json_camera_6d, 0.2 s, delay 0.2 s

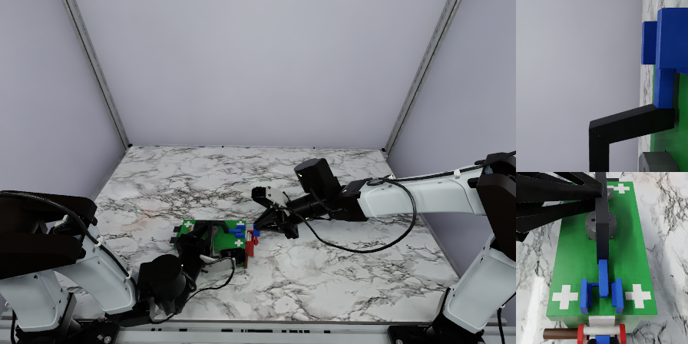R 2 133 628, -86 38 32, 1 -63 77, 7. L -122 135 618, 25 -62 74, -2 76 65, 9. Camera 643, 1 -76 -65
{"right": {"position": [0.002, 0.133, 0.628], "rotation": [-0.502, -0.673, -0.543, 0.011, -0.632, 0.774], "gripper": 0.007}, "left": {"position": [-0.122, 0.135, 0.618], "rotation": [0.968, 0.177, -0.180, -0.020, 0.763, 0.646], "gripper": 0.009}}

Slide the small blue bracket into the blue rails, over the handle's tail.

{"right": {"position": [-0.008, 0.127, 0.626], "rotation": [-0.485, -0.673, -0.559, 0.019, -0.647, 0.762], "gripper": 0.000}, "left": {"position": [-0.122, 0.135, 0.618], "rotation": [0.967, 0.178, -0.180, -0.020, 0.763, 0.646], "gripper": 0.000}}
